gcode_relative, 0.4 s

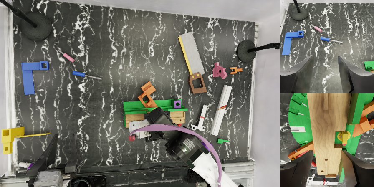R 302 -18 83, -1 16 -99, 100 7 0, 52. L 304 303 267, 97 1 -26, 1 -100 0, 43. Camera 458 179 723, -6 -18 -98, 2 -98 18

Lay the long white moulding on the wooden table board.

T1 G91 G1 X13.7 Y-24.0 Z18.8 A-0.2 B-0.2 C-7.7 S57.5
T2 G91 G1 X0.0 Y0.0 Z0.0 A0.0 B0.0 C0.0 S43.6
